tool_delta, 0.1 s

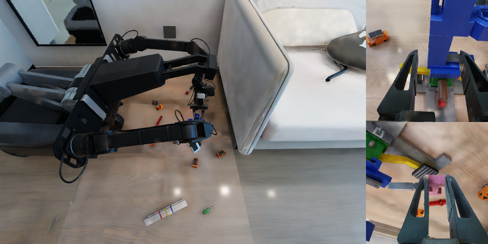R 6 859 540, -6 96 28, -80 12 -58, 17. L 99 834 677, -3 25 -97, -100 -4 3, 41. Camera 980, 1 79 61, 100 -1 0

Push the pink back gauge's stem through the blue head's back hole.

R475484501510492531483 L500500500500500500499
